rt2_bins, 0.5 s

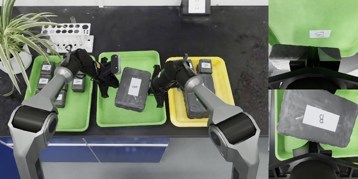R 399 -48 96, 12 31 -94, 99 6 15, 0. L 426 94 111, 9 -50 -86, 100 8 5, 0. Camera -25 6 896, 48 1 -88, 2 -100 -1

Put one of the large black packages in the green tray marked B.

0 128 132 87 125 128 128 255 129 131 90 152 129 128 255
